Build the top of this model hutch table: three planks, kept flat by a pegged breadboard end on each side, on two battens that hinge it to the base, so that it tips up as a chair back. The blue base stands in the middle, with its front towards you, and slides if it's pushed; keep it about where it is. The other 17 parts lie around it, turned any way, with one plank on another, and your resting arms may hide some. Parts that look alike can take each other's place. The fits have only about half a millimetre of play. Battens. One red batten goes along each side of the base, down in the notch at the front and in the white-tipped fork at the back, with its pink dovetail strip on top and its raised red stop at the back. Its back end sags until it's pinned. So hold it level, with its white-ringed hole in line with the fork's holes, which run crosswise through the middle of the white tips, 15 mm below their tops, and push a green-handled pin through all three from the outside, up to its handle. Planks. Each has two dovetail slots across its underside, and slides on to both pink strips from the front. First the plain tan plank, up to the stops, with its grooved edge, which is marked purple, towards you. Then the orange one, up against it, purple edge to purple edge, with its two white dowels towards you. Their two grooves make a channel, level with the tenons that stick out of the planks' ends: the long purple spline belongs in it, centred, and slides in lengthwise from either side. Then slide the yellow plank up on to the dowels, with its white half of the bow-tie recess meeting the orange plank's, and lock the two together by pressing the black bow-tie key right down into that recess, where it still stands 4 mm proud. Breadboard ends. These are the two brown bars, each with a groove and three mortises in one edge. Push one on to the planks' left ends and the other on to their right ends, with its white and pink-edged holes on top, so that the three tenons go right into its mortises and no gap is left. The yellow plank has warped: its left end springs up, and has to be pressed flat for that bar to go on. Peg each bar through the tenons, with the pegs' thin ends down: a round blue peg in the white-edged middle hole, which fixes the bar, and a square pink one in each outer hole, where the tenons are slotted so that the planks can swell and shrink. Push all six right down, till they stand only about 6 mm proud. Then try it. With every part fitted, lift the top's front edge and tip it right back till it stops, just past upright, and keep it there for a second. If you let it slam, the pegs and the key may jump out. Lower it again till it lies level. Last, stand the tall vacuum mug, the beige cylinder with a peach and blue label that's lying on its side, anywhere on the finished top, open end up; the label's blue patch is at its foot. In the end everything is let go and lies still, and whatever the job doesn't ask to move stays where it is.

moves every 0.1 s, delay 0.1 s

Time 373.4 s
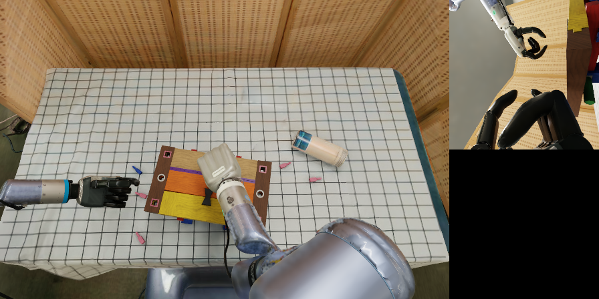C568 R495659297476596485456503590021e523553249 L442660294587460528533590527021e400591253

R538498513502503493500 L501483492509505493500
R523499507501502496500 L500488496505503496500
R524500507501502495500 L500489497506503496500
R529501510502502494500 L500486495509504495500
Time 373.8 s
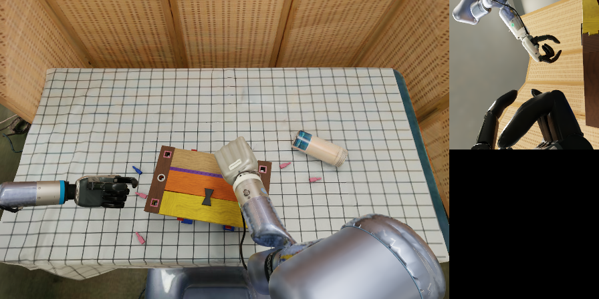C568 R507658302483598488459504591021e527552250 L442654291586451517541584535021e398593251

R537501512502503493500 L500484494511504494500
R524501507501502495500 L500489496507502496500
R523503506501502495500 L500489497507502496500
R530506508502502493500 L499487496510502495500
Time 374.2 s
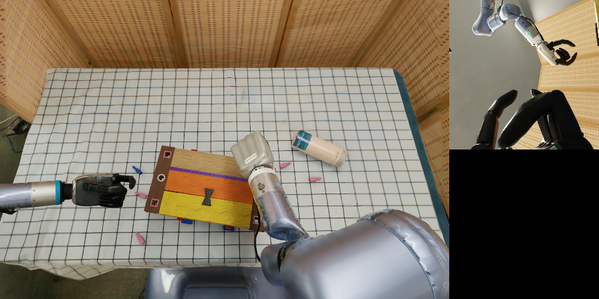C568 R517658306490599491462505592021e529553251 L441650289584446507547578542021e396594250

R538507510502503492500 L498485496511503495500
R523505506501502495500 L499491497506502497500
R522508505502502495500 L500491498507501497500
R528512506502502493500 L499489496511501496500
